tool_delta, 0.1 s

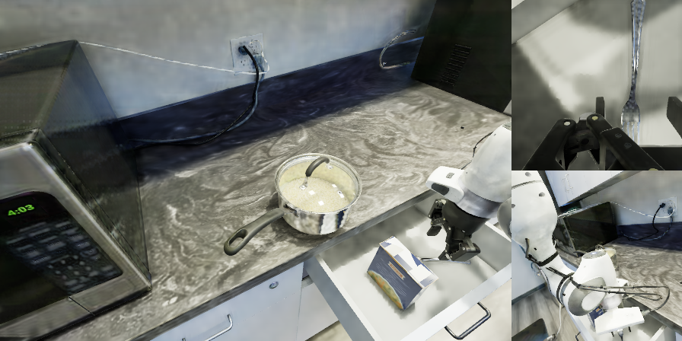R 405 581 330, -1 100 2, -8 1 -100, 63. Camera 466, -5 67 74, 100 8 0

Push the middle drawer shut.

R506521422498502510506
